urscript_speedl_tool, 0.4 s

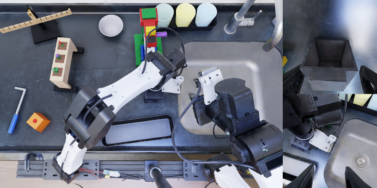R 159 627 156, -23 79 57, 93 0 37, 43. L 36 844 222, -8 100 0, 1 0 -100, 75. Camera 885, 0 97 24, 100 0 0

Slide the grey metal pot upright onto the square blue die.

speedl(in_tool([0.000, 0.000, 0.000, 0.00, 0.00, 0.00]), a=5) # right
rq_move(137) # right
speedl(in_tool([-0.001, -0.001, 0.000, 0.00, 0.01, -0.01]), a=5) # left
rq_move(211) # left
